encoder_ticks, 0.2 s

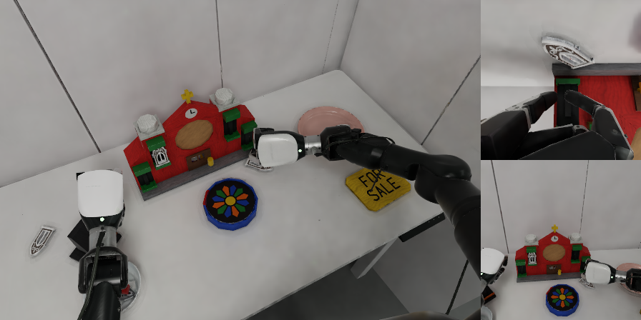R joints -42 -37 62 37 -96 -8 -42, 596 -178 56, 81 -2 -58, 2 100 -1, 9, tips -6 135 174, -5 164 174, -9 118 108, -35 125 113, -59 129 105. L joints -23 29 -25 5 68 5 -4, 593 198 128, 62 -9 -78, 68 -43 60, 8, tips 6 135 177, 6 164 175, 12 122 112, 39 125 116, 64 129 106. Camera 92 140 789, 53 -28 -80, -46 -89 0
1566,1622,2749,2470,958,1959,1573,9,-6,135,174,-5,164,174,-9,118,108,-35,125,113,-59,129,105,1789,2377,1767,2104,2821,2109,2006,8,6,135,177,6,164,175,12,122,112,39,125,116,64,129,106

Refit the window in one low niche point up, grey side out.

1579,1598,2733,2467,964,1982,1580,10,-6,135,174,-5,164,174,-9,118,108,-35,125,113,-59,129,105,1792,2358,1747,2075,2820,2108,1987,6,6,134,177,6,165,175,12,122,112,39,125,116,64,129,106
